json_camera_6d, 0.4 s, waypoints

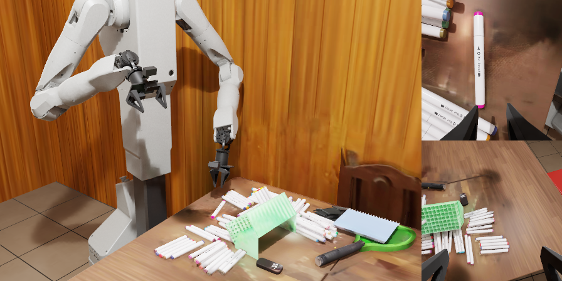R -198 -115 1477, 49 80 -35, -79 23 -57, 89. L 34 195 1868, -13 99 0, -93 -12 35, 27. Base. Head 8 66. Camera 920, 0 -94 -34
{"right": {"position": [-0.198, -0.115, 1.477], "rotation": [0.375, -0.558, -0.740, -0.788, 0.228, -0.571], "gripper": 0.089}, "left": {"position": [0.034, 0.195, 1.868], "rotation": [-0.345, -0.043, -0.938, -0.929, -0.124, 0.348], "gripper": 0.027}, "base": [0.000, 0.000, 0.000], "head": [0.143, 1.157]}

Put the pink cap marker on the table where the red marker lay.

{"right": {"position": [-0.198, -0.115, 1.477], "rotation": [0.375, -0.557, -0.741, -0.790, 0.226, -0.570], "gripper": 0.089}, "left": {"position": [0.035, 0.196, 1.871], "rotation": [-0.343, -0.034, -0.939, -0.931, -0.123, 0.345], "gripper": 0.029}, "base": [0.000, 0.000, 0.000], "head": [0.143, 1.159]}
